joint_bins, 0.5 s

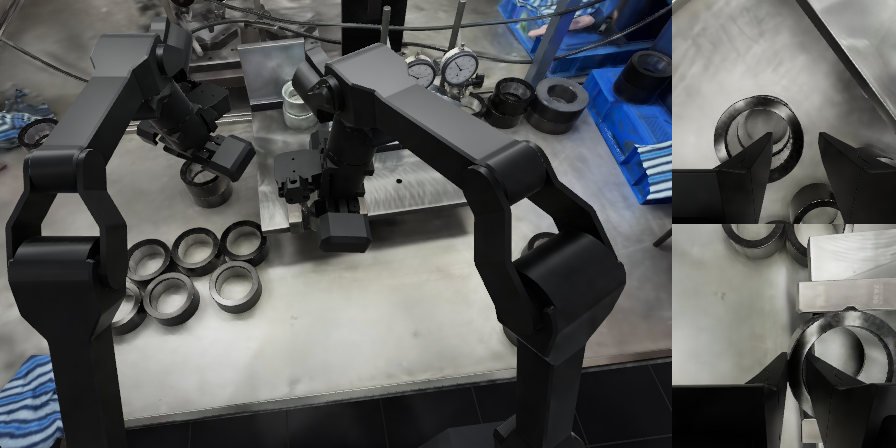R joints 25 115 102 -73 -13 -64, 346 -29 118, -3 23 -97, 100 -1 -4, 9. L joints -7 134 125 -70 7 28, 493 147 92, 18 -15 -97, -59 -81 2, 34. Camera 9 -8 632, 54 -5 -84, -11 -99 -1

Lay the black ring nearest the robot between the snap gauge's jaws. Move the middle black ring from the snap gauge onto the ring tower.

127 132 131 127 127 127 99 128 127 128 128 128 128 99
